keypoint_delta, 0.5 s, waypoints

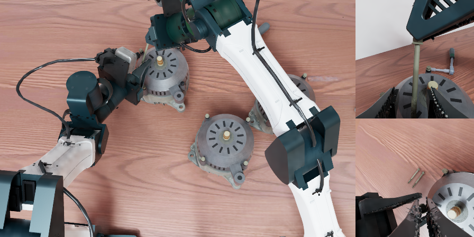R -104 684 443, -69 69 23, 70 54 47, 8. L -132 735 417, 54 21 81, 83 2 -55, 24. Camera 921, -6 93 35, 100 7 0

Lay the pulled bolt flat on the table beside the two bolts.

R500500500503502503496497499 L503493505482494513523494486
